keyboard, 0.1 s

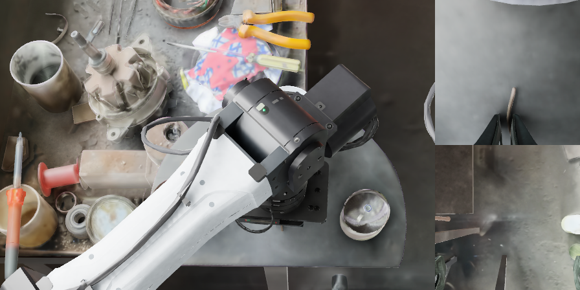R 278 599 265, 1 89 47, 100 1 -5, 98. L -7 688 225, -2 100 7, 99 3 -11, 10. Camera 905, -10 91 41, 99 11 0

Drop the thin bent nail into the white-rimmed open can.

L> x1
